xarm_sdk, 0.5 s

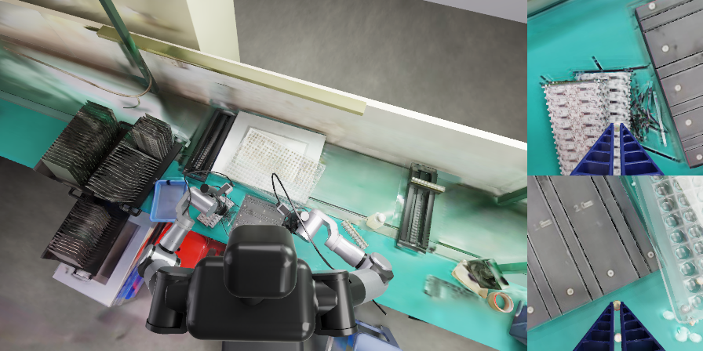R 308 -134 50, 29 31 -91, 72 -69 -1, 8. L 370 173 69, 22 -19 -96, -65 -76 1, 8. Camera 20 -39 1330, 38 1 -93, 1 -100 -1
right.set_servo_cartesian([307.8, -133.7, 49.6, -179.4, -25.1, 46.1])
right.set_gripper_position(64)
left.set_servo_cartesian([369.9, 172.9, 69.2, 179.7, -17.0, -40.6])
left.set_gripper_position(63)

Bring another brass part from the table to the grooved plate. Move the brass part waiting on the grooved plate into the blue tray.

right.set_servo_cartesian([316.5, -74.9, 57.1, -179.3, -26.7, 54.6])
right.set_gripper_position(0)
left.set_servo_cartesian([394.0, 248.2, 75.6, 180.1, -16.9, -37.6])
left.set_gripper_position(0)
